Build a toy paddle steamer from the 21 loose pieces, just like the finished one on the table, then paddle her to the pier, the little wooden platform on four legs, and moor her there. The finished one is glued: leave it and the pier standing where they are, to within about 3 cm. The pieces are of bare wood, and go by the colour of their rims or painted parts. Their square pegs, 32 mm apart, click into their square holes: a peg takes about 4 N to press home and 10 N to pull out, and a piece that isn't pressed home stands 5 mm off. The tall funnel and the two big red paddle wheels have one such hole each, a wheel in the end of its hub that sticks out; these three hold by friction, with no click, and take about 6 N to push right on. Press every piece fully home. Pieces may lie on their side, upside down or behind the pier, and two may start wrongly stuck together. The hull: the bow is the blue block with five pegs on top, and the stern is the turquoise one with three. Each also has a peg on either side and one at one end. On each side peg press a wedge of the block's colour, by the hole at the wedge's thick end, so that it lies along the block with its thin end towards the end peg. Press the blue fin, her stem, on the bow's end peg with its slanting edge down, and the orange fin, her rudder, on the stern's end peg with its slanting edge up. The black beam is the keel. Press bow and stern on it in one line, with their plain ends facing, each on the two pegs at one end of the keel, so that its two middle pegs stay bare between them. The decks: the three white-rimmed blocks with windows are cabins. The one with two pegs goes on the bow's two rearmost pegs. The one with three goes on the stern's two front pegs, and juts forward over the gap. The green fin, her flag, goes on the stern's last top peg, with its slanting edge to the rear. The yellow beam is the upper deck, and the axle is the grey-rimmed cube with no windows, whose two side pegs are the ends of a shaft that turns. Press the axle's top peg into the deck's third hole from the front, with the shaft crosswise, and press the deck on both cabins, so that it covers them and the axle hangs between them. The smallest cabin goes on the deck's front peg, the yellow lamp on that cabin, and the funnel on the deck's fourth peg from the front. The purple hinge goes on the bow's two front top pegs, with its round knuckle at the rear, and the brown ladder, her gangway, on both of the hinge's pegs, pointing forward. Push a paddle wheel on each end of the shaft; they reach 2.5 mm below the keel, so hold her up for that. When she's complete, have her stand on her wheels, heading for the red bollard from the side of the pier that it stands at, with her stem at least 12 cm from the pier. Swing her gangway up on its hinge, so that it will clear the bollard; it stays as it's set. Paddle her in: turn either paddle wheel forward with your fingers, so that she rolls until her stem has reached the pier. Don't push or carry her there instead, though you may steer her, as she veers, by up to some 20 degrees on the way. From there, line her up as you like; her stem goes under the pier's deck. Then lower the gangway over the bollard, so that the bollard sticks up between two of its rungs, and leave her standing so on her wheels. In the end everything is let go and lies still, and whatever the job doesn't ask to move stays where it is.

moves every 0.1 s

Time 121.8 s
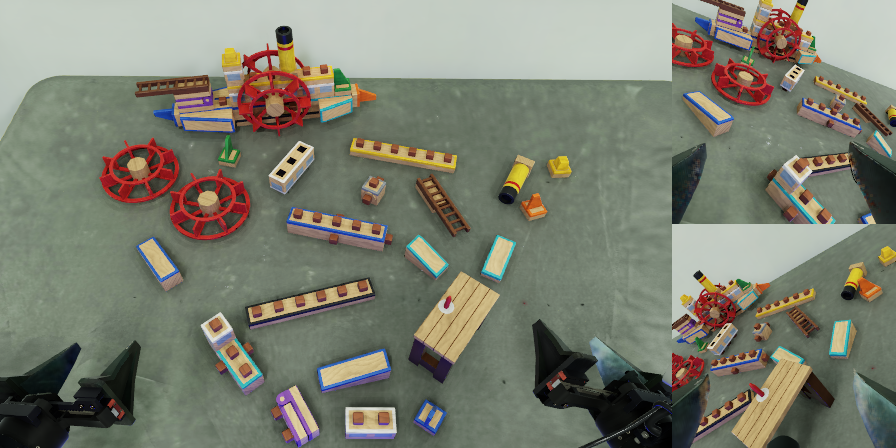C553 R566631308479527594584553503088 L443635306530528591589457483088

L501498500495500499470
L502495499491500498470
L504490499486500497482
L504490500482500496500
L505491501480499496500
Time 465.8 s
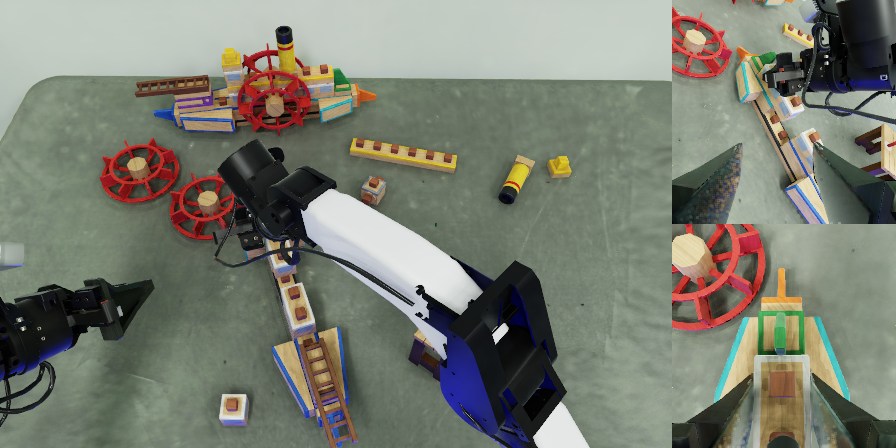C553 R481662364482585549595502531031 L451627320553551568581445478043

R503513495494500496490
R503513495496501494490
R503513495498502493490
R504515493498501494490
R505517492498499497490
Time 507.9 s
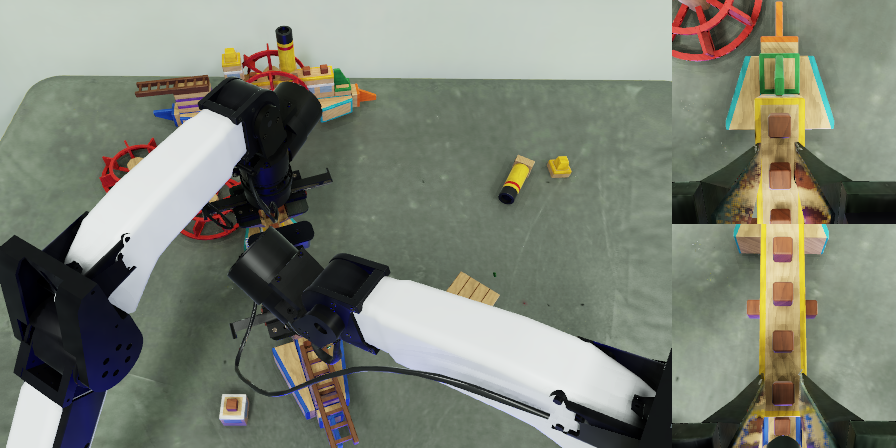C553 R493653327485587547595499532019 L482653359495598520595499531020

R506516495496499496500 L498517494495500502500
R506516495496500497500 L499517494495501502500
R506516495495500497500 L499516495494501502500
R506516495495500496500 L498516495494500502500
R506516495495500496500 L498517494495500502500
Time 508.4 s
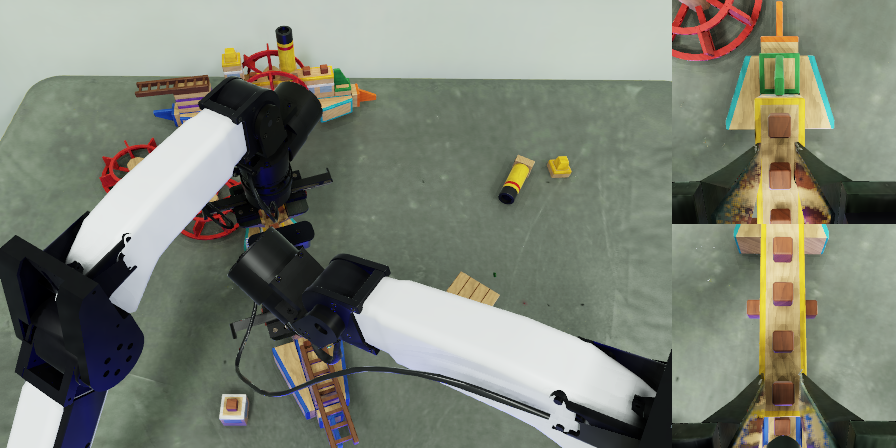C553 R493653327485587547595499532019 L482653359495598520595499531020

R506516495495500496500 L499517494495501502500
R506516495496499496500 L499516494495501502500
R506516495496499497500 L498516494494500502500
R506516495495500497500 L498516495494500502500
R506516495495500496500 L498517494494500502500
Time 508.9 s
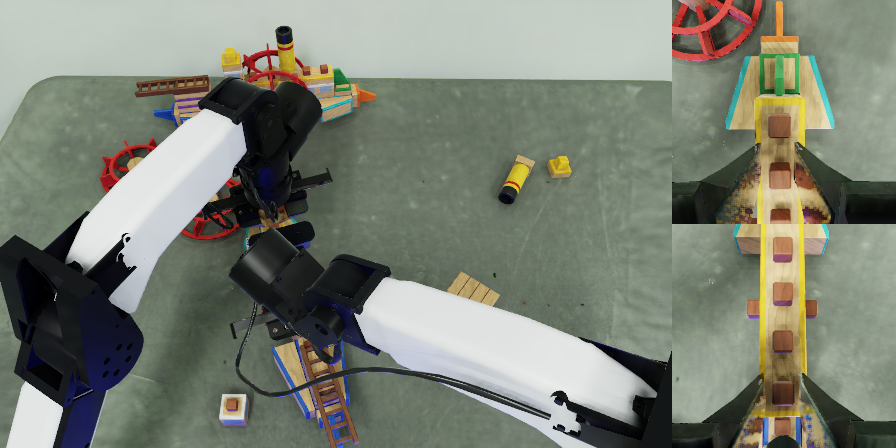C553 R493653327485587548595499532019 L482653359495598520595499531020

R506516495495500496500 L499517494495501502500
R506516495495500496500 L499517494495501502500
R506516495495500496500 L499516494495501502500
R506516495496499497500 L498516495494500502500
R506516495496499497500 L498516495494500502500
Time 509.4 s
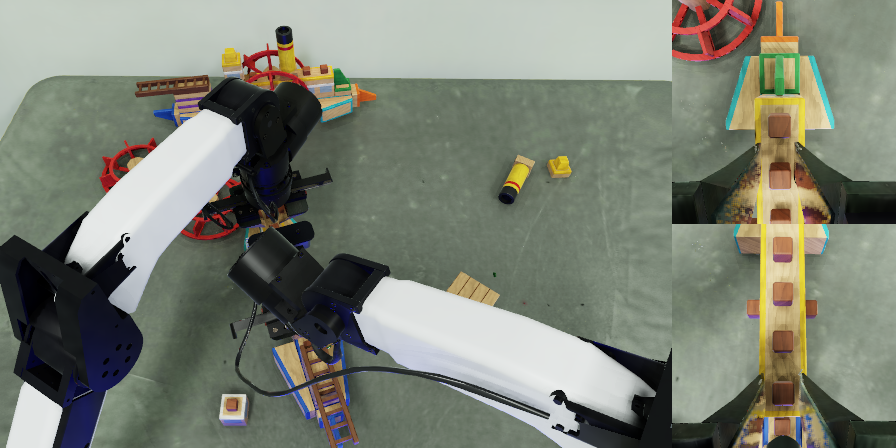C553 R493653327485587547595499532019 L482653359495598520595499531020

R506516495495500496500 L499517494495500502500
R503507499498500498500 L500507498498501501500
R499497503501500501500 L501496503501500500500
R500492502 L501491502
R500488502 L500487501
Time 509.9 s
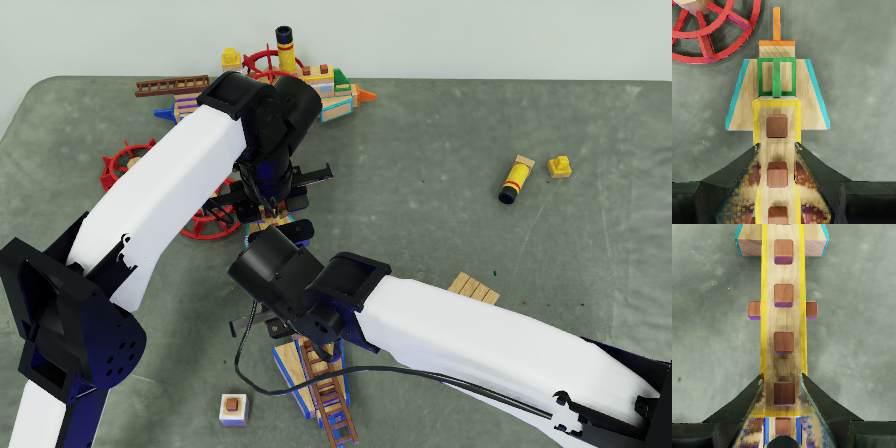C553 R493652327484587548595499532019 L482651360495598520595498531020

R501487501 L499489499
R501490501 L499495498
R501495501 L499500498
R501498501 L499503498
L500504499
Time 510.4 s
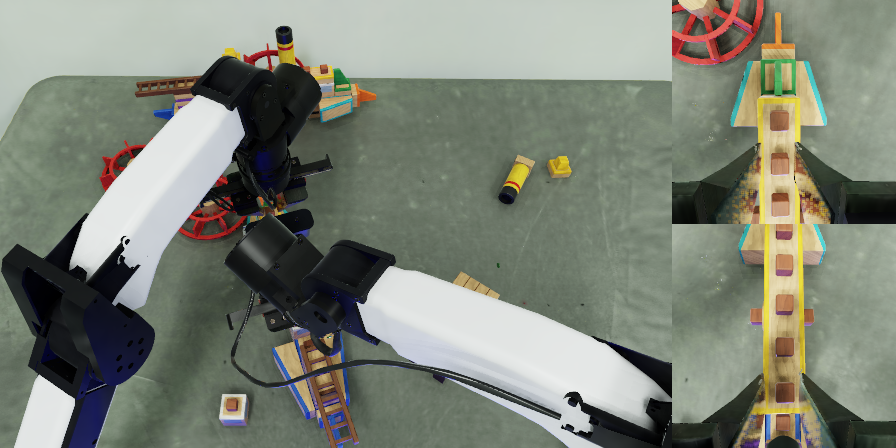C553 R493648327484586548595500532019 L482647360495598520595498531020

L500504500
L500503500
L500503500
L501502500
L501502501
hold
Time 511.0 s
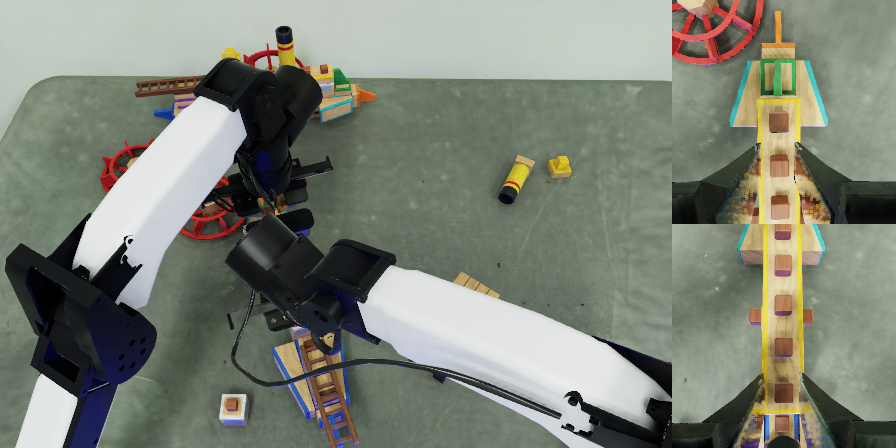C553 R493648327484586548595499532019 L482648360495598520595499531020

hold
hold
hold
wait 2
R500504500 L500503500
R500507500 L500507500
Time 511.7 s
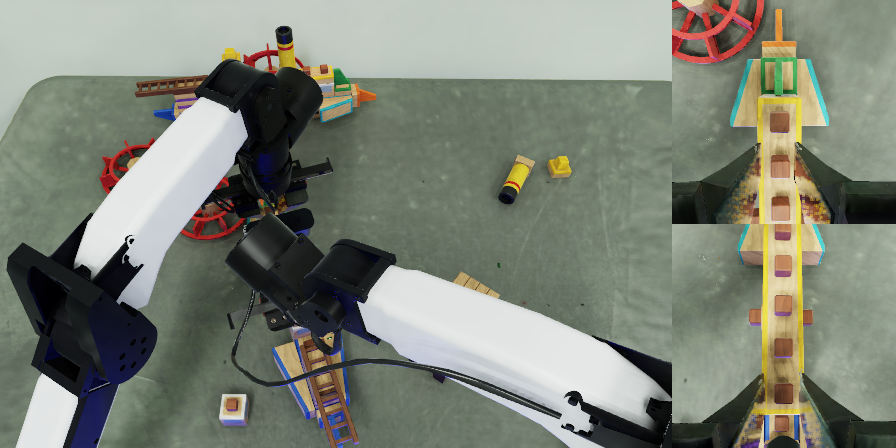C553 R493648327484586548595499532019 L482649360494598519595500531020

R500509500 L500507500
R500510500 L501503501
R500510500 L501502502
R500511500 L501504502
R501512498498500499500 L500505500
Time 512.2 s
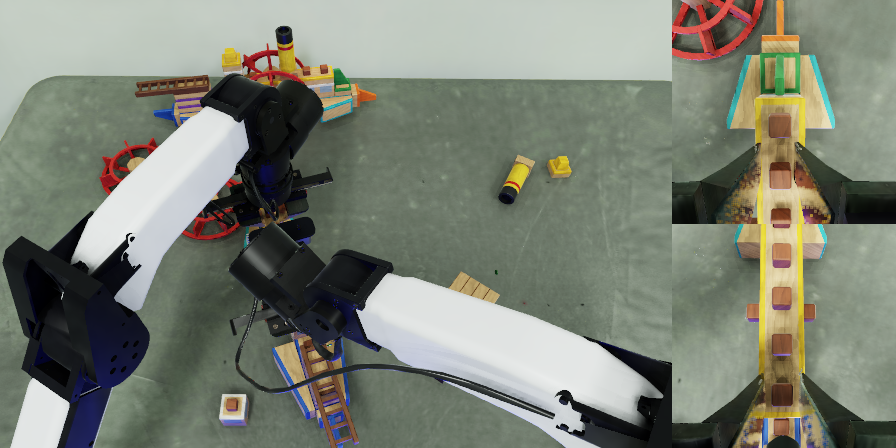C553 R493652327485587548595499532019 L482653359494598519595500531020

R502513497497500498500 L500506499500500500500
R503513496497500498500 L500508498498500500500
R504514495497500498500 L500510497
R504516494496500497500 L499511497497500501500
R505516494496500497500 L499514496496500501500
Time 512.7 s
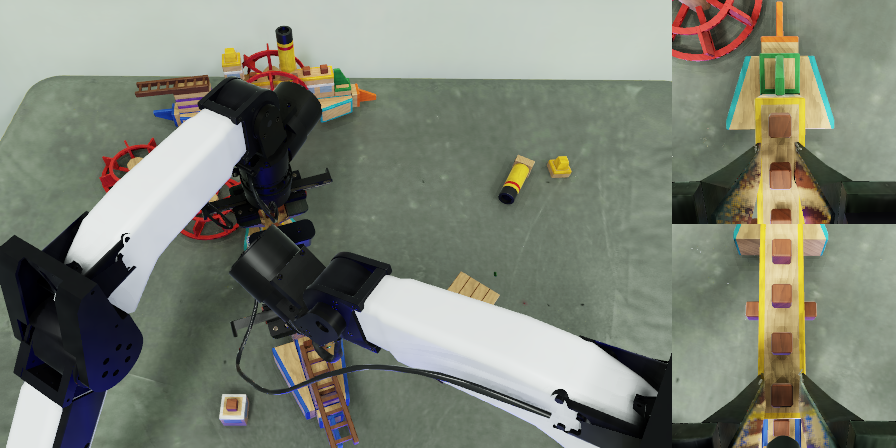C553 R493652327484587547595499532019 L482653359495598520595499531020

R506517493495500496500 L499516494494500501500
R506517493495500496500 L499517494494500501500
R506517493495500496500 L498516494495500502500
R506516493495500496500 L498516495495500502500
R506516493495500496500 L498515495495500501500
R506516493495500496500 L499515495495500501500
R506516493496500496500 L498515495495500501500
R506516493496500496500 L498515495495500501500
R505516493495499496500 L499515495495500501500
R505516493495499497500 L499515495495500501500
R506516493495500497500 L498515495495500501500
R506516493495500497500 L498515495495500501500
R506516493495500496500 L499515495495500501500
R506516493495500496500 L499515495495500501500
R506516493495500496500 L499515495495500501500
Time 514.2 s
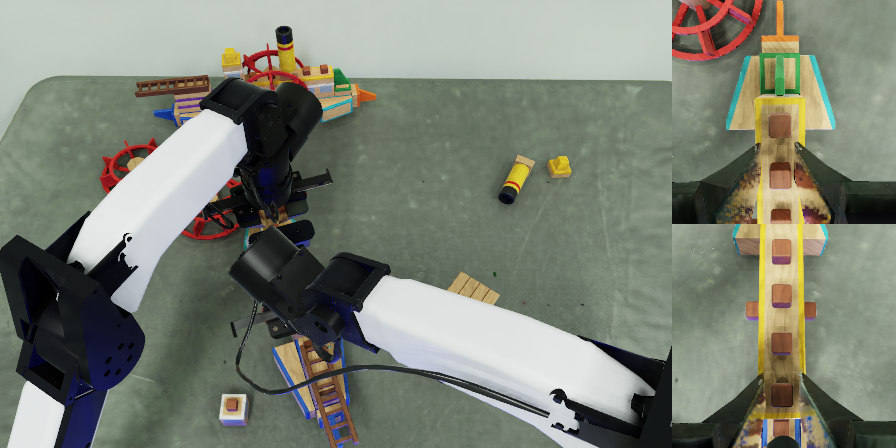C553 R493653327485587548595499532019 L482653359494598519595499531020

R506516493495500497500 L498515495495500501500
R506516493495500497500 L498515495495500501500
R505516493495500497500 L499515495495500501500
R506516493495499496500 L499515495495501501500
R506516493495499496500 L498515495495500501500
R506516493495500497500 L498515495495500501500
R502507497498500499500 L500505499498500500500
R498498501501500501500 L501495503502500499500
R499492500 L500490502
R500488500 L500486502
R500487500 L500486500
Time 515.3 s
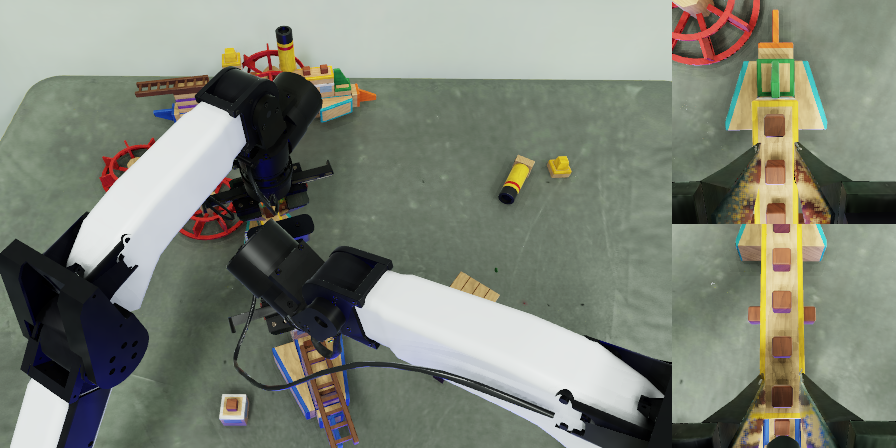C553 R493650327484586548595499532019 L483649360496598521595498531020

R501490499 L499491498
R501495499 L499497498
R500498499
hold
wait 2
R500502499 L500503500
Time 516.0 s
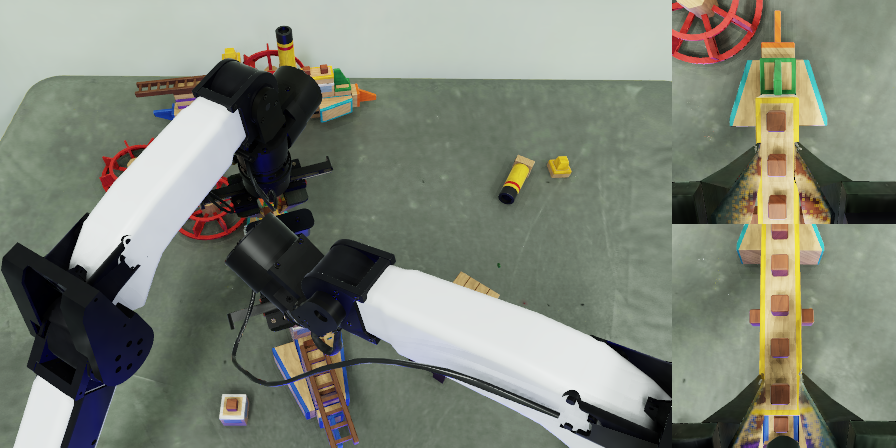C553 R493648327485587548595499532019 L482648360495598520595498531020

R500506499 L500507500
R500508499 L500507501
R499508500 L500502502
R499508500 L500502502
R499510500 L500504501
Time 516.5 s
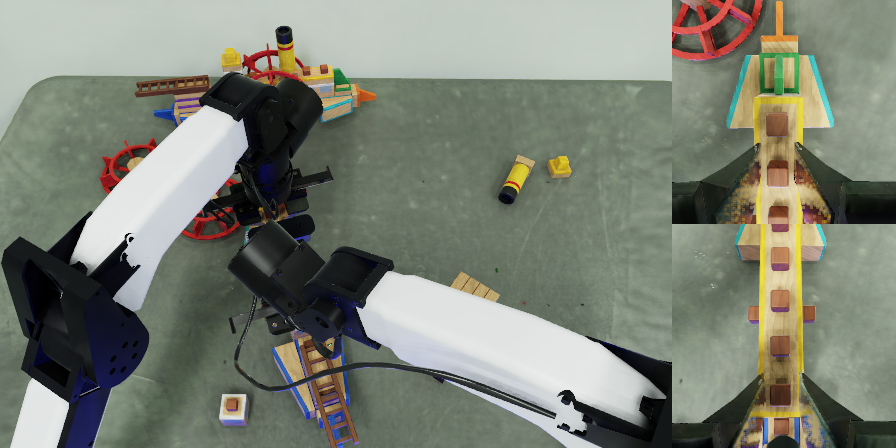C553 R493650327484586548595499532019 L482652359494598519595499531020

R501513498498500499500 L500506500500500500500
R502514496497500498500 L499506499
R503513496497500498500 L499508498498500501500
R504514495497500497500 L499510498
R505516494496500497500 L499511497497500501500
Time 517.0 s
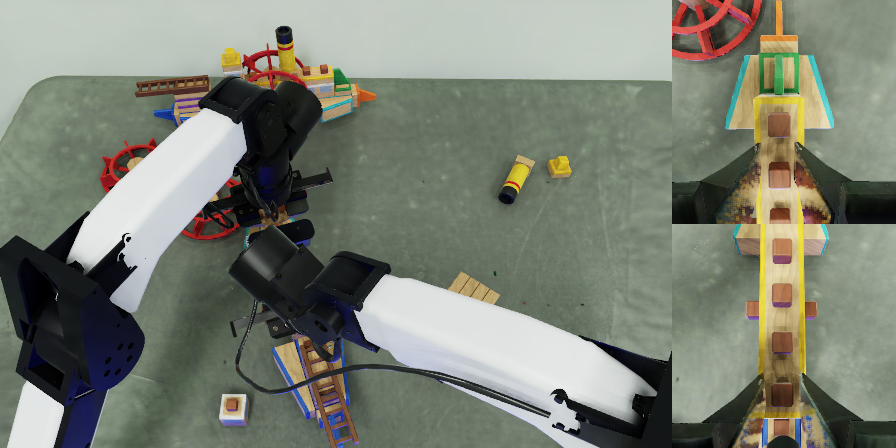C553 R493652327485587547595499532019 L482653359495598519595499531020

R505517494496500497500 L499512497497500501500
R506517493495500497500 L498514496496500501500
R506517493495500496500 L498516494495500502500
R506517493495500496500 L498517494494500502500
R506517493495500496500 L498516494495500502500
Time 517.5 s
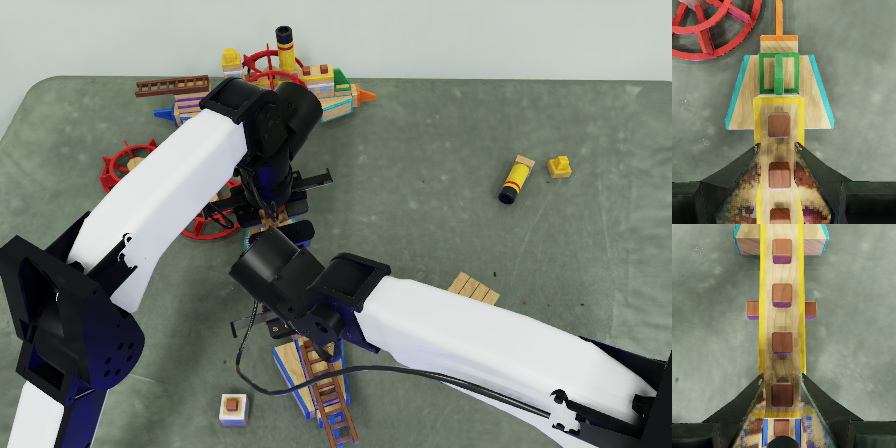C553 R493653327485587548595499532019 L482653359495598519595499531020

R506516493495500496500 L498516495495500501500
R506516493495500496500 L498515495495500501500
R506516493495500496500 L498515495495500502500
R506516493495499496500 L498515495495501502500
R506516493495499496500 L498514495495500502500
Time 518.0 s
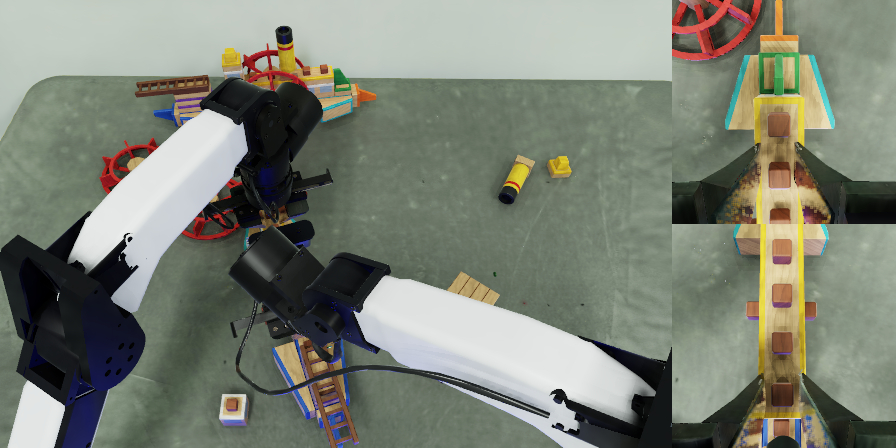C553 R493653327485587548595499532019 L482653359494598519595499531020

R506516493495500496500 L498515495495500501500
R506516493495500497500 L498515495495500501500
R506516493495500497500 L498514495496500501500
R506516493495500496500 L498514495496501502500
R506516493495500496500 L498514495495500502500
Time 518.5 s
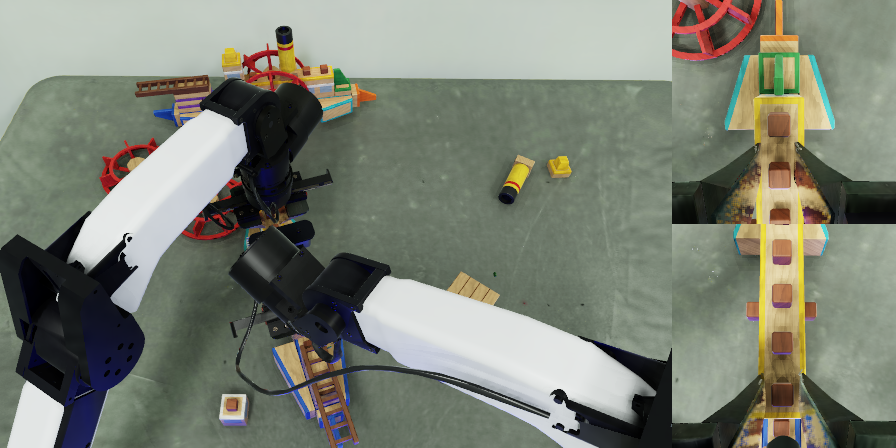C553 R493653327485587548595499532019 L482653359495598519595499531020

R506517493495500496500 L498514495495500502500
R506516493495500496500 L498515495495500501500
R506516493495500496500 L498515495495500501500
R506517493495499496500 L498514495496500501500
R506517493495499496500 L498514495496500501500
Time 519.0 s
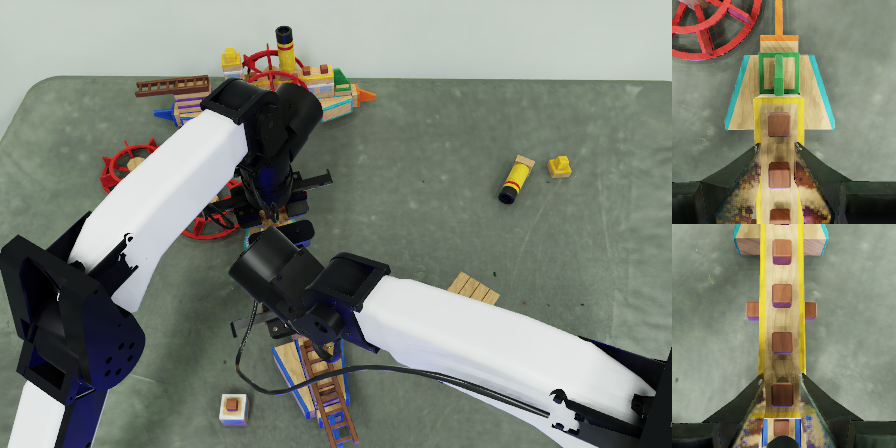C553 R493653327485587548595499532019 L482653359495598519595499531020

R506516493495500497500 L498514495495500502500
R506516493495500497500 L498514495495500502500
R506516493495500497500 L498514495495500502500
R506516493495500496500 L498514495495500501500
R502507497498500499500 L499505499499500500500
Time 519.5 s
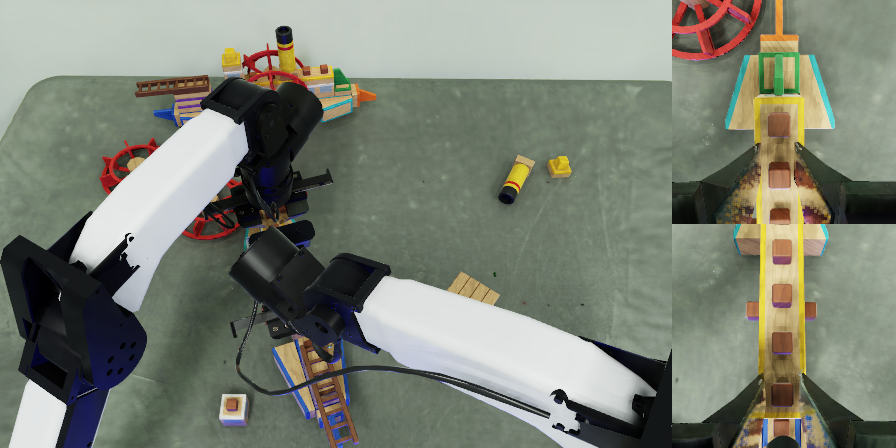C553 R493653327485587548595499532019 L482653359494598519595499531020

R499498501500500501500 L500495503502500499500
R500493500 L500489502
R500488500 L500486501
R500488500 L499486499
R501491500 L498491499
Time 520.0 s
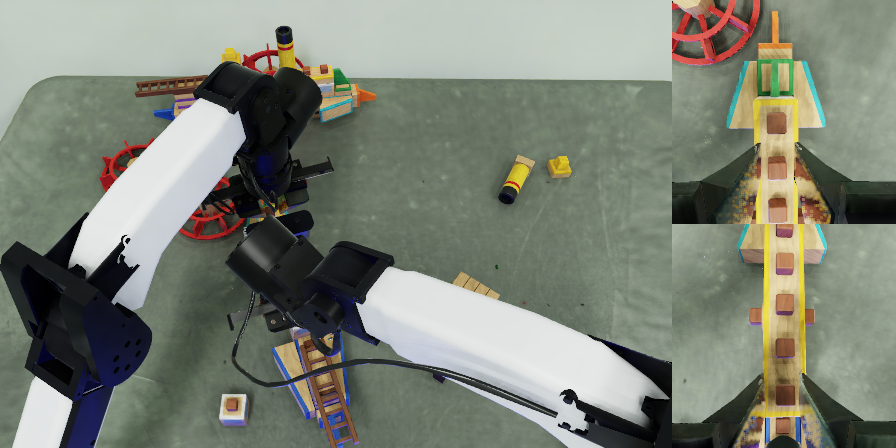C553 R493649327484587547595500532019 L483648360496598520595498531020

R501496499 L498497499
R501498499 L499500499
L499500499
hold
hold
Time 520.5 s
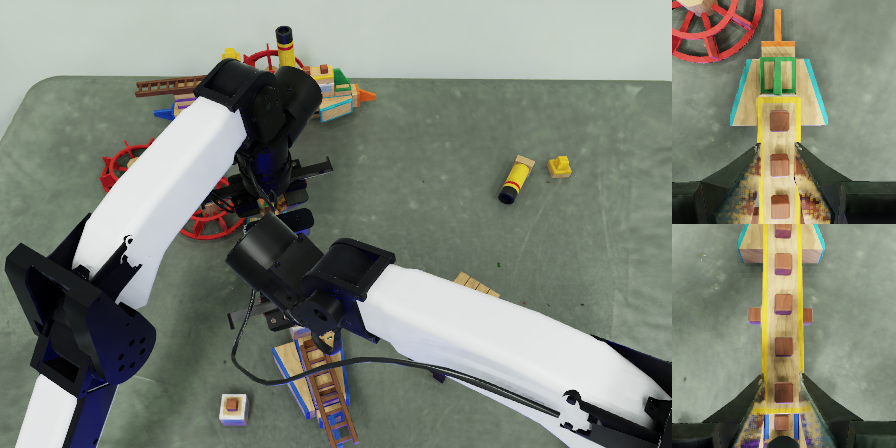C553 R493648327485587547595499532019 L482648360495598519595499531020

hold
hold
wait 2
L500498501
hold
hold
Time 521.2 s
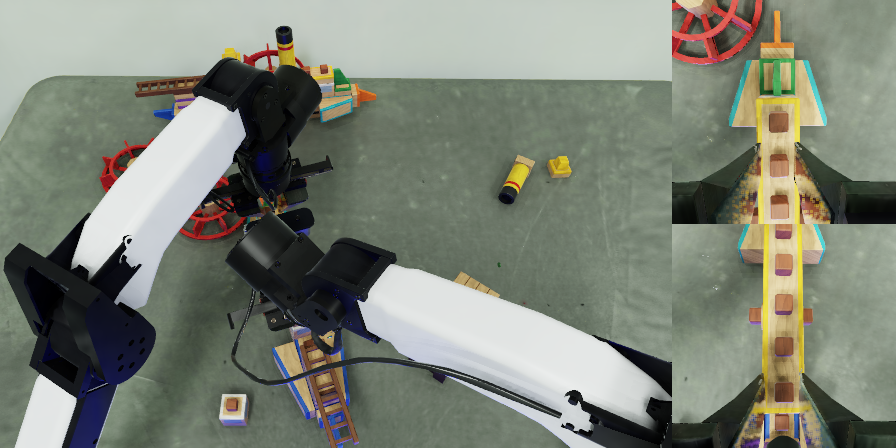C553 R493648327484587547595500532019 L482648360495598520595498531020

hold
hold
R501501498497500499500 L499501502
R501503497493500497500 L498503505501500501500
R500502498494500498500 L498505504
R502504496493500497500 L499505503
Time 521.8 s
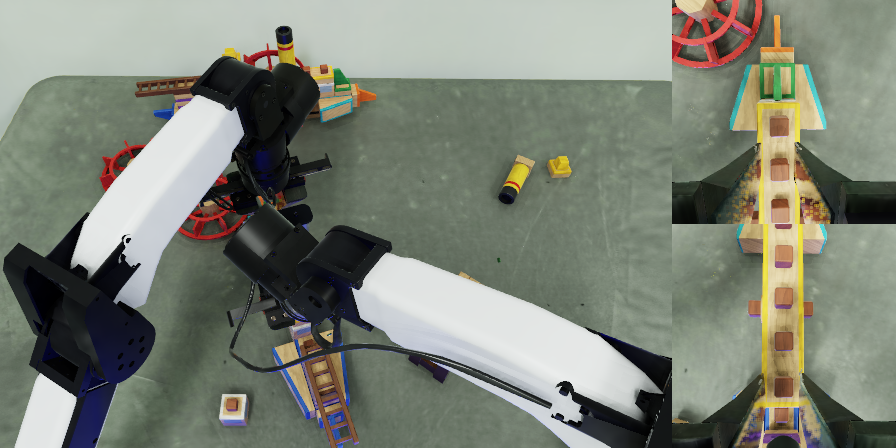C553 R493648326486590541595500532019 L482647361496598520595498531020

R501504496492500497500 L499503502
R501503497494501498500 L499502502
R501503498497501498500 L499502502
L499503501
L499502501
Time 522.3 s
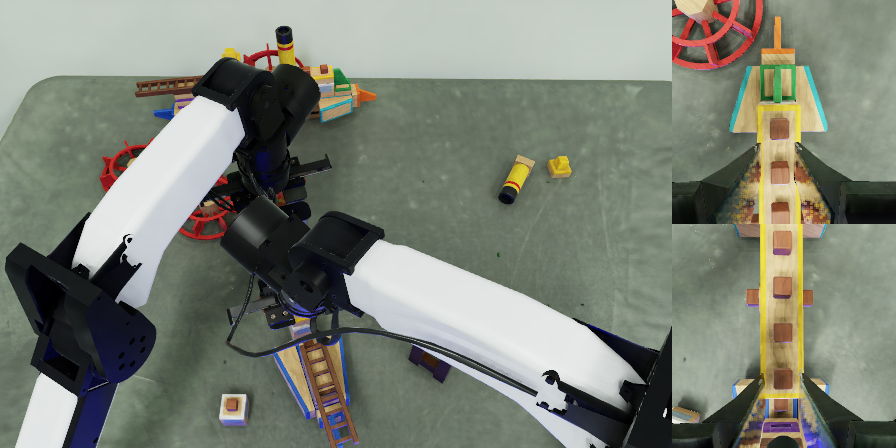C553 R494648325488593536595499532019 L482648361495598521595498531020

hold
hold
hold
hold
hold
R500503500499500500500 L500504500498500499500
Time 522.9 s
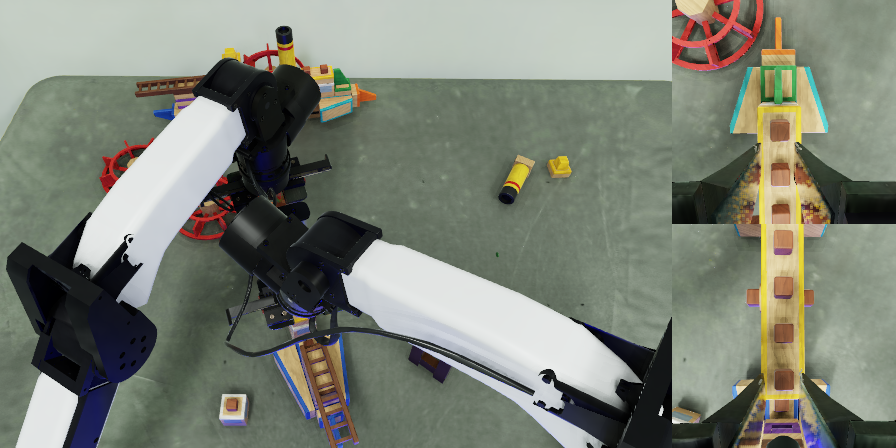C553 R493649325489593536595499532019 L482648361495598521595499531020

R500506500498500500500 L500508500497500499500
R500509500497500499500 L501510498496500499500
R500510500496500499500 L501510498496500498500
R502512499495500498500 L501511497495501499500
R504513498495500498500 L500514498495500499500
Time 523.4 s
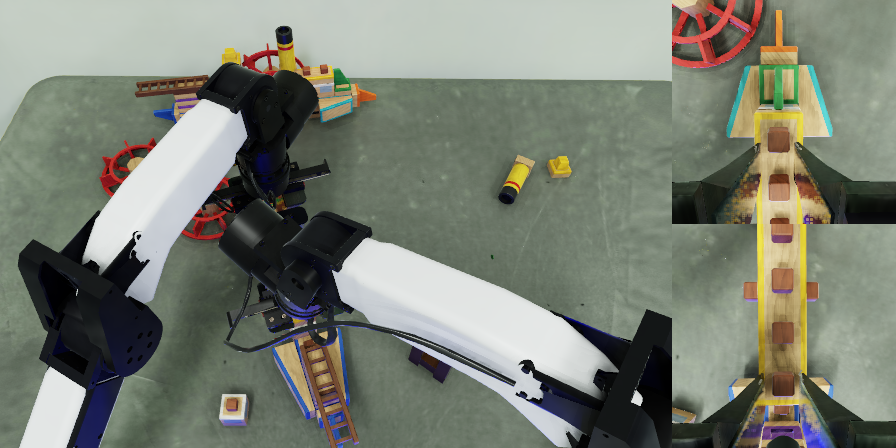C553 R493652325491594532595499531019 L481652362495599516595499531020

R504512497496500498500 L499514496495500500500
R505513496496500497500 L499513496495500501500
R506515495495500497500 L499515496494500501500
R507516495493500496500 L499517496493500501500
R507518494494499495500 L498518494494500501500
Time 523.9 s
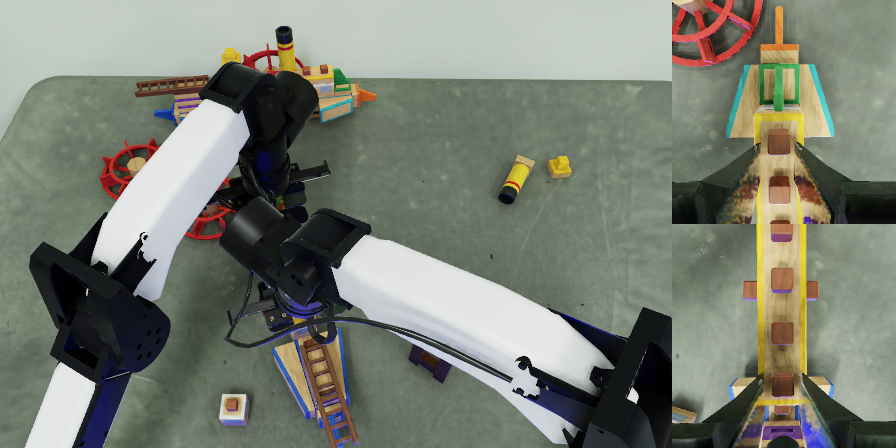C553 R493653325491595530595499531019 L481653362495599515595500531020

R508519493496499494500 L497519493495500500500
R508517494497500496500 L498518494496500501500
R508515494496500498500 L499516494495500503500
R507514494495500497500 L499515496494500503500
R507515494493500496500 L497515497493499502500
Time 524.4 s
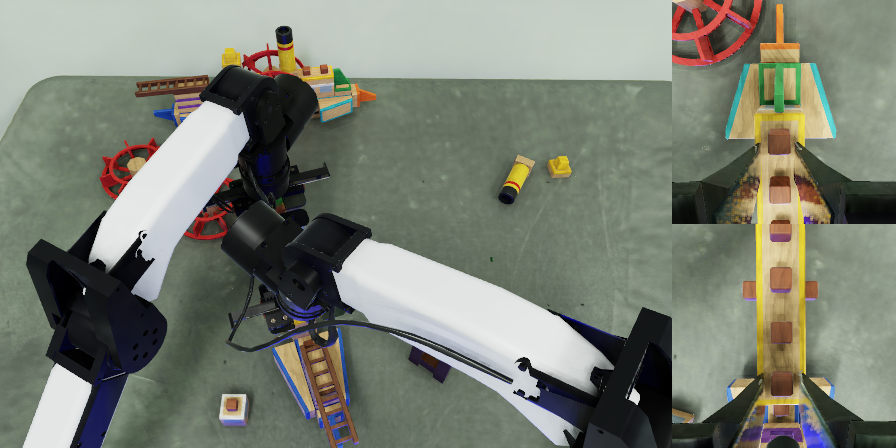C553 R494654325491595531595499531019 L481654362495599514595500531020

R507514494494500496500 L497515495495499502500
R507514494495500496500 L498515494496500501500
R506512495496500497500 L499512495497500501500
R505510495497499497500 L500510496497500501500
R505510495497499497500 L499510496497500501500
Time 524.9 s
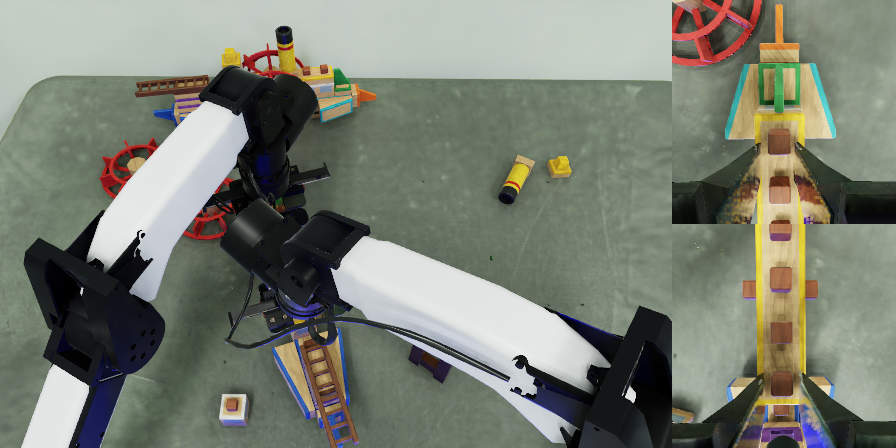C553 R494654325491595530595499531019 L481654362496599515595500531020

R505510496497500497500 L499510496496500501500
R505510496497500497500 L499510496496500501500
R505510495497500497500 L499510496496500501500
R505510495497500497500 L499510496496500501500
R505510496497499497500 L499510496497500501500
